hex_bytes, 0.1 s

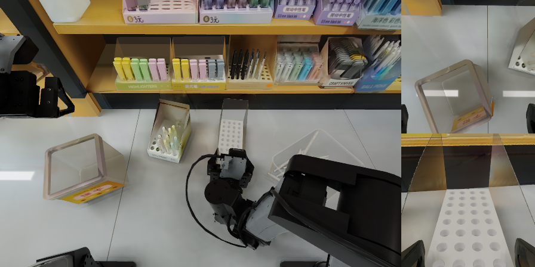R 89 519 276, 14 14 98, 99 -3 -14, 76. L -299 281 249, 0 88 47, 100 -1 2, 98. Camera 581, 0 83 56, 100 0 0

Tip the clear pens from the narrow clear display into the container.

8038047FB800800800A67800800800800800800000
